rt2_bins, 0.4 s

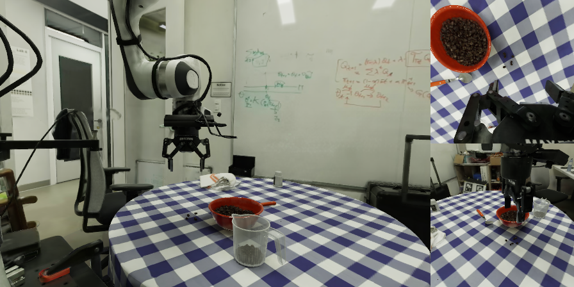R 500 146 143, 0 0 -100, -72 69 0, 88. Camera 30 -375 298, 76 65 -9, 65 -76 2

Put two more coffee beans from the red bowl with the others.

1 128 128 128 128 128 128 0
